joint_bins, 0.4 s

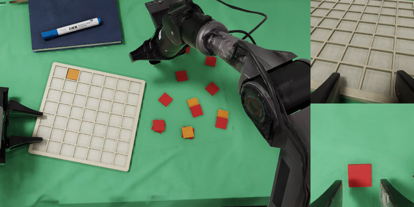R joints 25 121 -77 -5 38 8, 397 -127 34, 19 7 -98, 36 -93 0, 35. L joints 12 137 -36 97 -69 8, 227 146 16, 3 -93 -36, -100 -4 1, 50. Camera 2 -6 865, 31 -12 -94, -4 -99 11

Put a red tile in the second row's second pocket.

128 134 136 126 114 131 87 128 128 128 128 128 128 129
